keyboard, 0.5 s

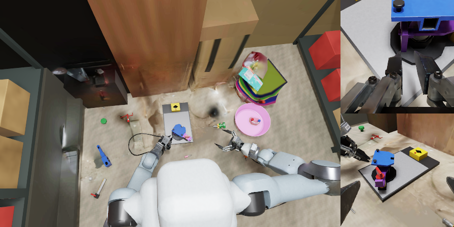R 281 1260 297, -79 36 50, 53 -1 85, 101. L -15 1414 331, 42 64 64, 84 0 -55, 16. Camera 1493, -1 94 34, 100 1 0

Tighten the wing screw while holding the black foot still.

R> x4 L> a1 f1 w1
